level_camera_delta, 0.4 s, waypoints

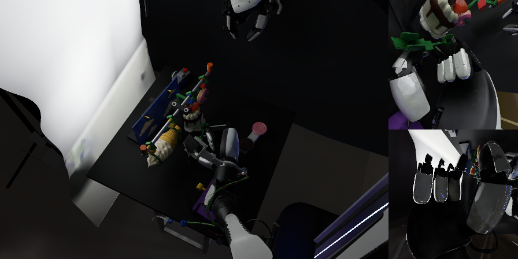R 148 632 734, -11 82 -56, 98 1 -19, 24, tips 36 96 70, 38 47 75, 22 74 7, 37 72 -7, 50 71 -23. L 21 797 461, -55 70 45, 54 -11 84, 13, tips 25 -90 76, 25 -49 77, 19 -76 9, 34 -74 0, 49 -77 -18. Camera 832, 0 84 54, 100 0 0

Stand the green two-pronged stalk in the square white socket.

R500500500500500500506t500500500i500500500 L499501500496497494511t500499500i500500500l500500500
